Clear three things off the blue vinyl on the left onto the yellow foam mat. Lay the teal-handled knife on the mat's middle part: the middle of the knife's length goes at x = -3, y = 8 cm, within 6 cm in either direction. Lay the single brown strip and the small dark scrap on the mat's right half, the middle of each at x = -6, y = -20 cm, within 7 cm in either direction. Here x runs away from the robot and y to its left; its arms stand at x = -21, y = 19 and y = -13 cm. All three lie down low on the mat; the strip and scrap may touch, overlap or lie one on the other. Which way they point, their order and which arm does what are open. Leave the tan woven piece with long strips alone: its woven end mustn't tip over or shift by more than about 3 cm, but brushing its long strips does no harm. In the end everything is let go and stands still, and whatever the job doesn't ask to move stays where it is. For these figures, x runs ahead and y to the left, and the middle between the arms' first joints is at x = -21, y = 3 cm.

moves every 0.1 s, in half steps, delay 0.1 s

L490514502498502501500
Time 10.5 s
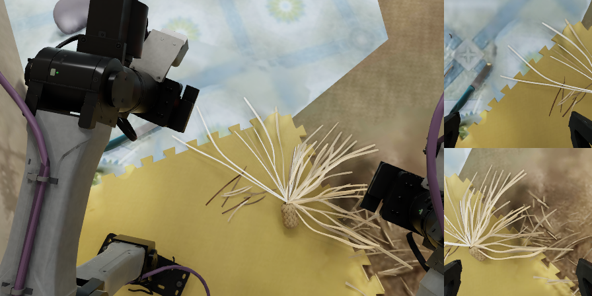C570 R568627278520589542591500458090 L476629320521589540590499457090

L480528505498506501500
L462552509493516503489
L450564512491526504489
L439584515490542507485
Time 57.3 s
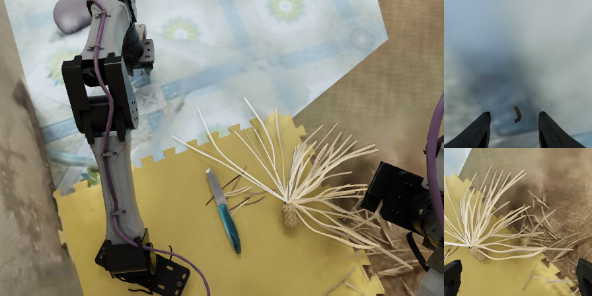C570 R568627278520589542591500458090 L447701375500600498600500507039

L500520500
L502522499
L501522497
L501522497
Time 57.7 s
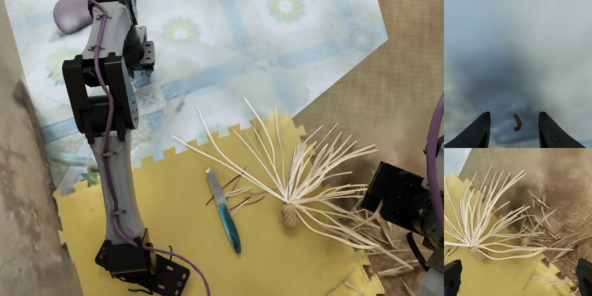C570 R568627278520589542591500458090 L447702376500600498600500507039

L500500500500500500500
L500500500
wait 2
L501500502500500500460
L501500502500500500460
L500502500500500500483
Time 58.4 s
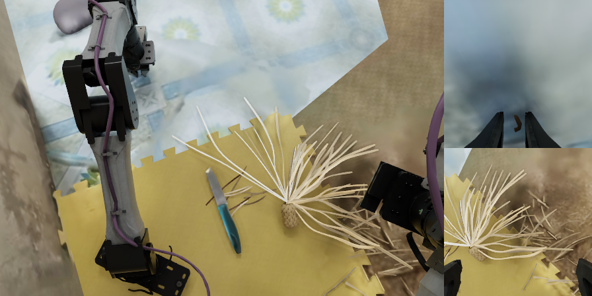C570 R568627278520589542591500458090 L447702376500600499600500507012

L500500500500500500493
L500500500500500500493
L500500500500500500493
L500484500
L500468500
L500446500
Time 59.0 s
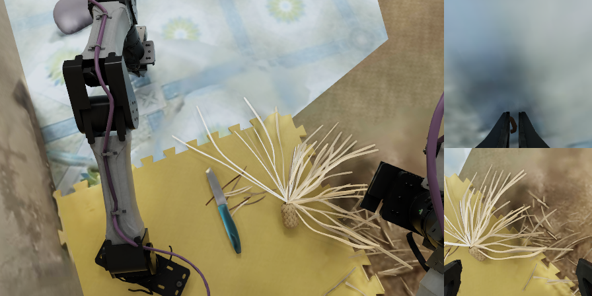C570 R568627278520589542591500458090 L446702376500600499600500507007

L501430497
L501432493
L500440487
L500466482493500499493
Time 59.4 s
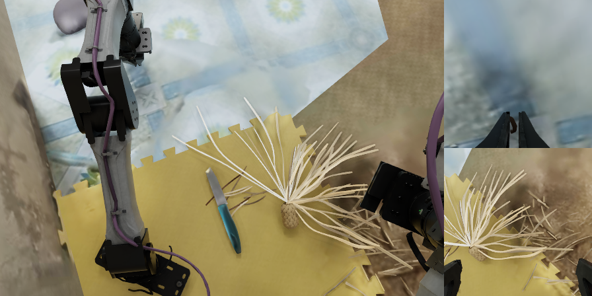C570 R568627278520589542591500458090 L446691378500600502600500507007

L501490479491500500494
L502502481491500500494
L501502488
L500502491
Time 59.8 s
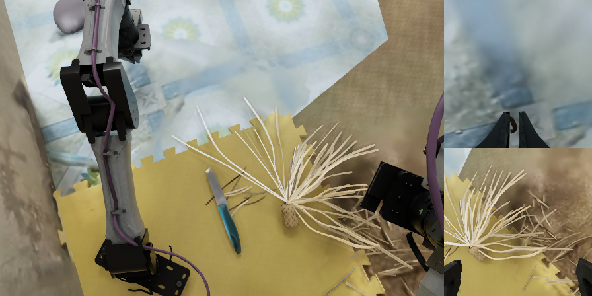C570 R568627278520589542591500458090 L446688377500600500600500507007

L500500496
L501498497
L501498497
L501498497
L501498497
L501498497
L501498497
hold
hold
L501498497
L501498497
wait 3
L507494488
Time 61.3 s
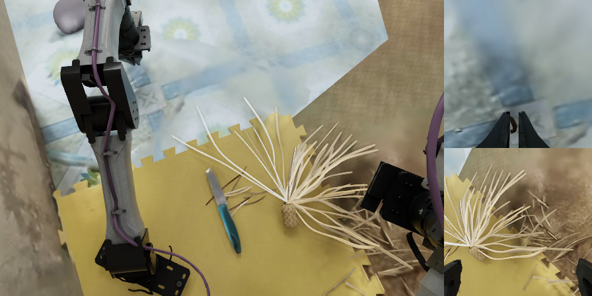C570 R568627278520589542591500458090 L446689376500600499600500507007

L516488477
L531480459
L542452458512502501494
L556432449518504500494
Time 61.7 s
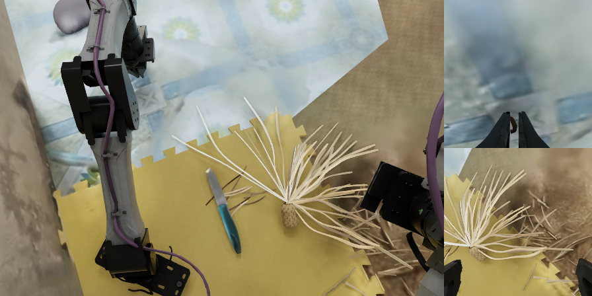C570 R568627278520589542591500458090 L449694368501599490600500506007

L562430444522506501494
L572446428520508500494
L580462416518508500494
L585472407515508499494
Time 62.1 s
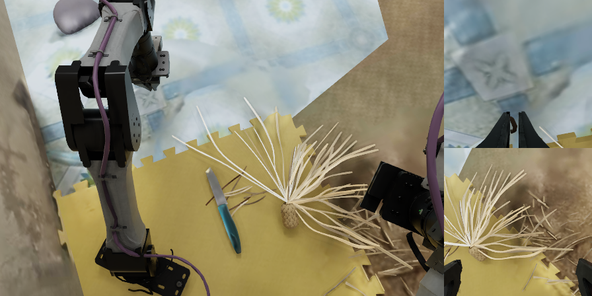C570 R568627278520589542591500458090 L460687354500600492600500500007

L586476406517506499494
L586478406517506499494
L586480405516504497494
L585482403514504498494
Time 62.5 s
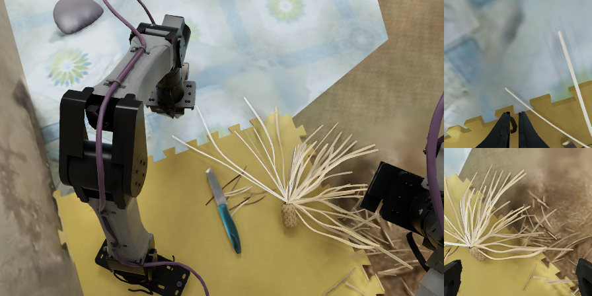C570 R568627278520589542591500458090 L475685335498600493600501492007

L585484398514502496494
L585486394512502497494
L584488392511500495494
L584490392509500496494
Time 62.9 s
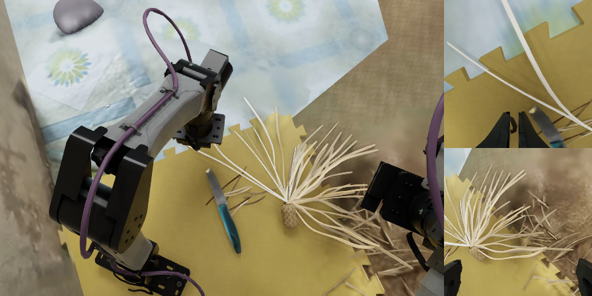C570 R568627278520589542591500458090 L489684316497600495599502484007

L581492391508498494494
L583492390506498495494
L582492388506496495494
L585494389505496496494
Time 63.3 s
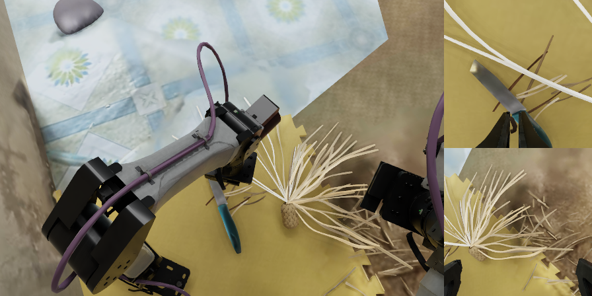C570 R568627278520589542591500458090 L504683297497600497597502476007

L584496388505494496494
L586496391504494494494
L593496397502494495494
L603498405502494495494
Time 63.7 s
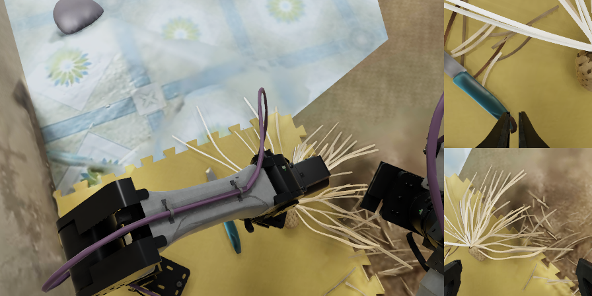C570 R568627278520589542591500458090 L518683276496600499595503469007

L609498407502494495494
L616502417502496495494
L620502426500496496494
L612516447501496497494
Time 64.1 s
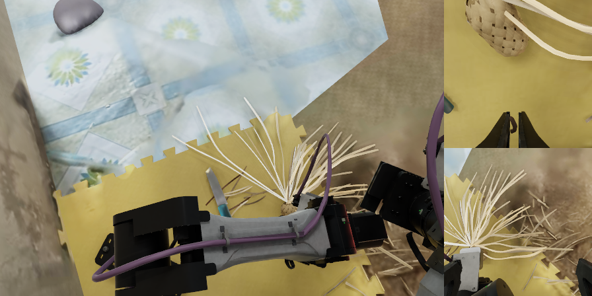C570 R568627278520589542591500458090 L537684261498600500594502465007

L599528460
L568546475
L545556483501496502494
L523552492
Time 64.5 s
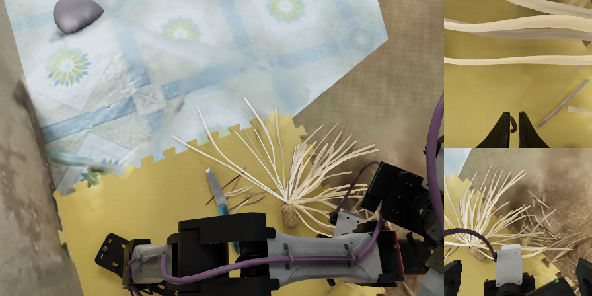C570 R568627278520589542591500458090 L553689254499600500594501465007

L518542496
L517528499499498494494
L511526499
L504526498
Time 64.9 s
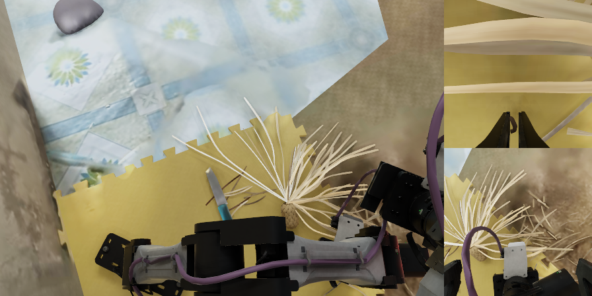C570 R568627278520589542591500458090 L556697253498600500594502466007

L497528499
L496524500
L494520501
L494516501
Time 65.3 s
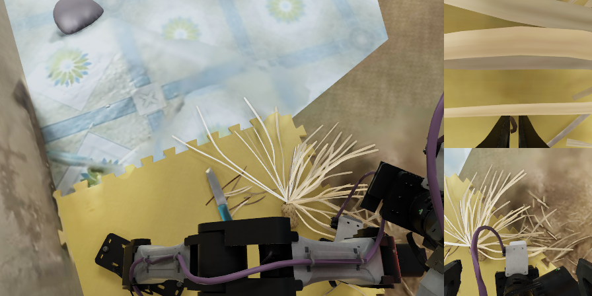C570 R568627278520589542591500458090 L556699253499600500594501466007

L493512499
L493512499
L493512499
L493512499
L493512499
L493512499
L494512501
L493510499501498502534
L493510499501498502534
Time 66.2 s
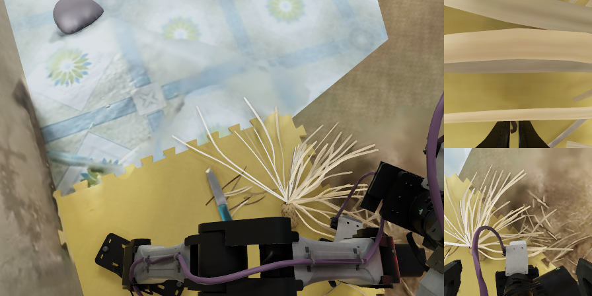C570 R568627278520589542591500458090 L557700253499600500594501466011

L493512499501500502524
L504512498
L504512498
L503512496
L503498496
L503482496
L504454494
L506428493
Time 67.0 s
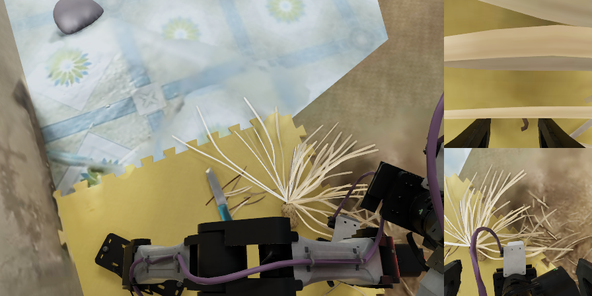C570 R568627278520589542591500458090 L555700254496600501594504466039

L505404491
L503388492
L497394493
L493406494
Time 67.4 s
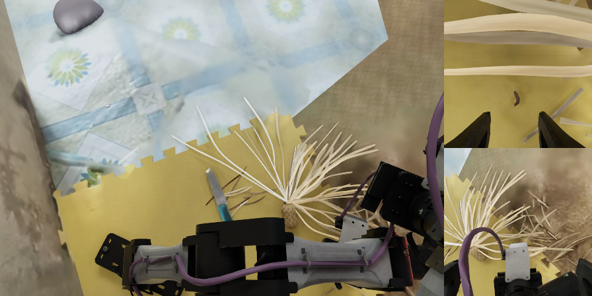C570 R568627278520589542591500458090 L556692252497600501594503466039

L489432496
L488452499
L493460499
L497460499
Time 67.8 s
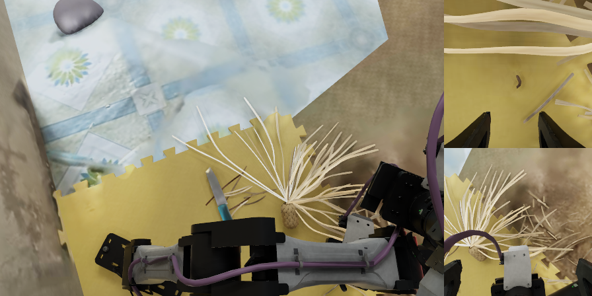C570 R568627278520589542591500458090 L556687252496600501594504466039

L499460498499500494500
L501460497499500494500
L502460499499500494500
L502460499499500494500
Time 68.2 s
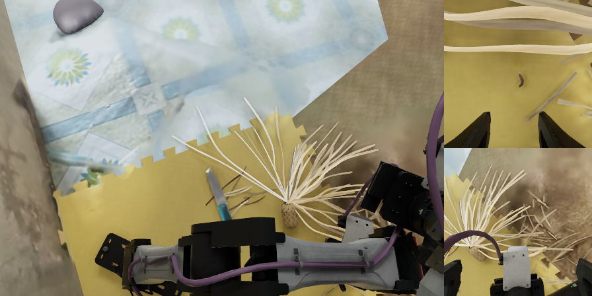C570 R568627278520589542591500458090 L555686252495600500594505466039

L504460498500500491500
L504462498500500491500
L504462498500500491500
L504462498500500491500
L504462500500500491500
L504462498500500491500
L504466498499500494500
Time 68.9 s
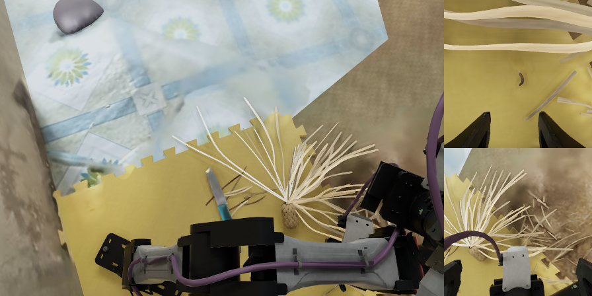C570 R568627278520589542591500458090 L555685252496600500594504466039

L502472499
L502476499
L502476499
L502476499
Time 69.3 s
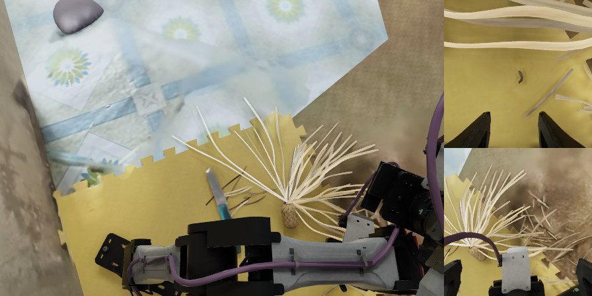C570 R568627278520589542591500458090 L555685252496600500594504466039

L502476499
L502476499
L502476499
L502476499
L504478500
L504482500
L502490499
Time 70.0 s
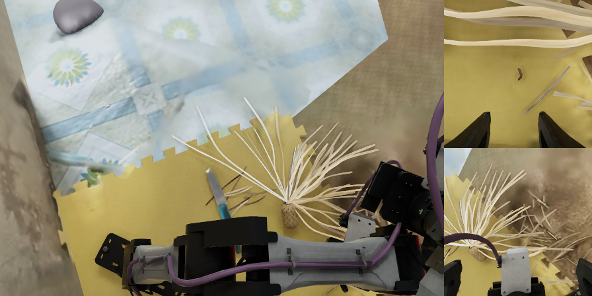C570 R568627278520589542591500458090 L555682252497600500594503466039

hold
hold
hold
hold
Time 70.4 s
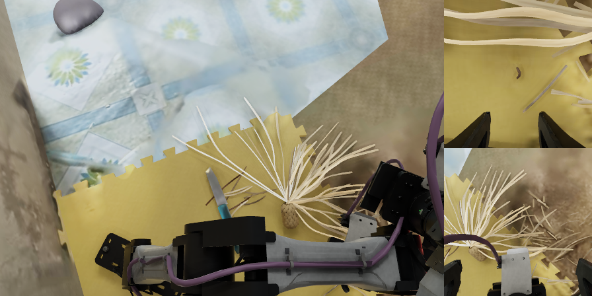C570 R568627278520589542591500458090 L556682252498600500594502466039

hold
hold
hold
hold
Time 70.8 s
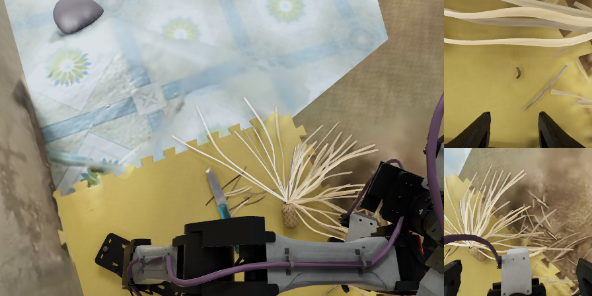C570 R569627278520589542591500458090 L556682252498600500594502466039

hold
hold
hold
hold
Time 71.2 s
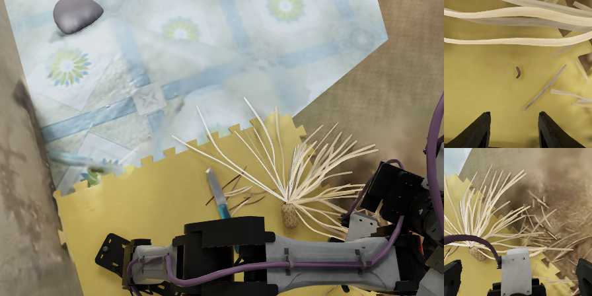C570 R569627278520589542591500458090 L556681252498600500594502466039

done
